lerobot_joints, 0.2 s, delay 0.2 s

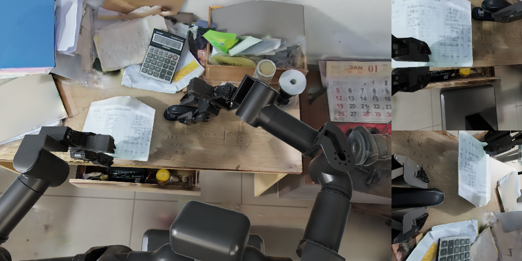R joints -84 -25 79 -87 -54 44 37, 513 104 43, 5 70 -71, 100 -7 0, 38. L joints 69 83 77 -131 21 29 -78, 337 326 69, 6 -35 -94, -100 6 -8, 10. Camera 69 39 1147, 32 1 -95, 4 -100 0
{"right_j1.pos": -83.6, "right_j2.pos": -24.8, "right_j3.pos": 78.8, "right_j4.pos": -86.6, "right_j5.pos": -53.7, "right_j6.pos": 44.4, "right_j7.pos": 37.0, "right_grip.pos": 47, "left_j1.pos": 69.1, "left_j2.pos": 83.2, "left_j3.pos": 77.0, "left_j4.pos": -131.0, "left_j5.pos": 21.0, "left_j6.pos": 29.0, "left_j7.pos": -78.3, "left_grip.pos": 12}

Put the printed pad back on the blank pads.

{"right_j1.pos": -83.7, "right_j2.pos": -25.2, "right_j3.pos": 78.7, "right_j4.pos": -87.2, "right_j5.pos": -53.8, "right_j6.pos": 44.0, "right_j7.pos": 37.3, "right_grip.pos": 0, "left_j1.pos": 67.1, "left_j2.pos": 81.8, "left_j3.pos": 79.7, "left_j4.pos": -130.2, "left_j5.pos": 21.3, "left_j6.pos": 29.1, "left_j7.pos": -82.5, "left_grip.pos": 0}
